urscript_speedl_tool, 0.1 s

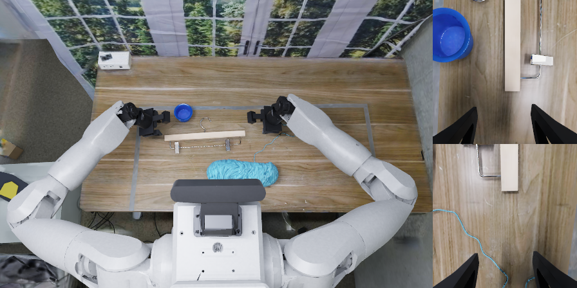R 212 1260 473, -25 97 -1, -5 0 100, 53. L -222 1259 464, 42 91 5, 8 3 -100, 53. Camera 1371, 1 95 30, 100 -1 0

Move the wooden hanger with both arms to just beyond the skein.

speedl(in_tool([0.006, -0.002, 0.010, 0.00, 0.00, 0.00]), a=5) # right
rq_move(103) # right
speedl(in_tool([0.008, 0.002, 0.006, 0.00, 0.00, 0.00]), a=5) # left
rq_move(103) # left
